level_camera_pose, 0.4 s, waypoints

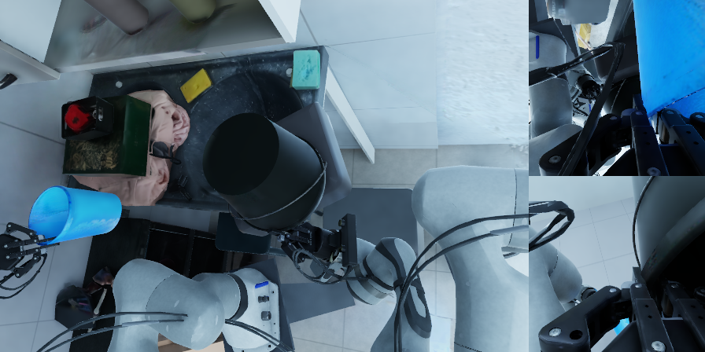R -350 784 114, -52 -83 20, -3 25 97, 13. L -840 585 86, 68 68 27, -11 -27 96, 10. Camera 950, -42 87 27, 90 43 0
R413696278448417520497525597013 L290646272568568527489473596010

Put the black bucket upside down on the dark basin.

R413698278448417520496525597000 L290646271568568527489473596000
